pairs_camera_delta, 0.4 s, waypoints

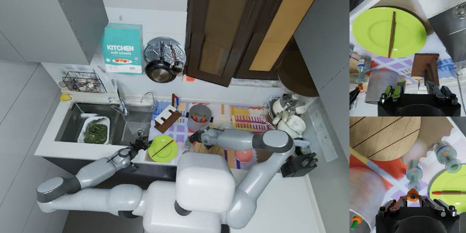R 109 150 1322, -28 12 95, -77 57 -29, 26. L -173 156 1284, 46 -27 85, -82 -49 29, 45. Camera 1349, 2 -52 -85

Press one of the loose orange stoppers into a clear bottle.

R: position x=-1 y=+12 z=+10 rotation rx=+0.5 ry=+0.5 rz=-0.5 grip=-11 | L: position x=+0 y=+0 z=+0 rotation rx=+0.0 ry=+0.0 rz=+0.1 grip=+1
